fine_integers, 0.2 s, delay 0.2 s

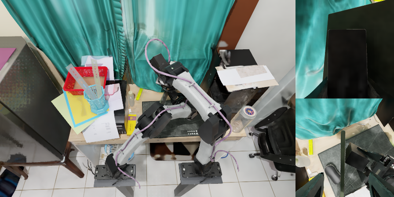R 374 -70 414, 57 -20 -80, -42 -91 -7, 52. L 405 -114 244, 87 42 -26, -49 80 -35, 35. Camera -198 49 1098, 57 -1 -82, -3 -100 -1
37357,-7000,41405,28394,-6550,9715,5212,40539,-11390,24439,-7335,16777,575,3502

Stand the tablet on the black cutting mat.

39270,-7128,38864,28463,-6617,9702,4518,40510,-11395,24431,-7343,16776,568,0
